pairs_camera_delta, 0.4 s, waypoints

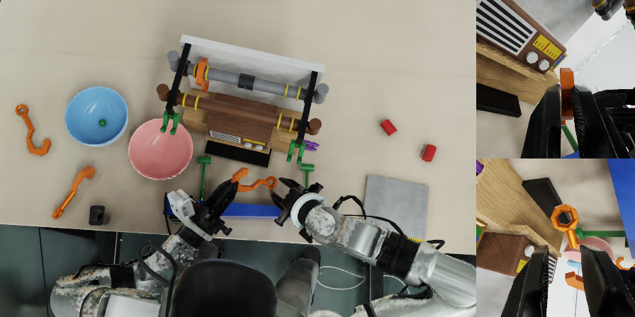R 76 53 844, -43 -35 84, -58 81 4, 24. L -12 50 836, 60 -79 9, 53 31 -79, 10. Camera 940, 0 -26 -97

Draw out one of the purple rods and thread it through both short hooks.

R: position x=+10 y=-9 z=+5 rotation rx=-3.8 ry=-11.0 rz=+16.8 grip=-1 | L: position x=+0 y=+0 z=+0 rotation rx=+0.1 ry=+0.1 rz=-0.1 grip=-10
